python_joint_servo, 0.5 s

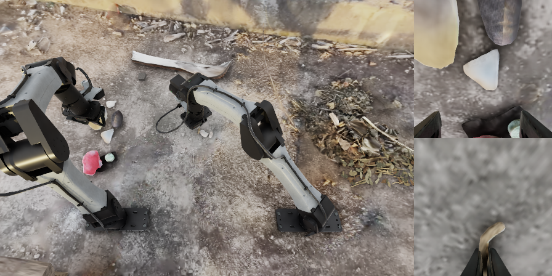R joints 46 150 137 -75 0 9, 355 59 14, 4 3 -100, 60 -80 0, 7. L joints 19 105 85 -70 0 27, 318 423 104, -1 0 -100, -14 -99 0, 62. Camera -70 0 733, 46 2 -89, 1 -100 -2
right.servo_j([0.807, 2.613, 2.397, -1.304, 0.005, 0.163])
right.gripper.move(0.007)
left.servo_j([0.340, 1.834, 1.484, -1.228, -0.004, 0.479])
left.gripper.move(0.062)

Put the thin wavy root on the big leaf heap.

right.servo_j([0.772, 2.473, 2.349, -1.394, 0.004, 0.133])
right.gripper.move(0.000)
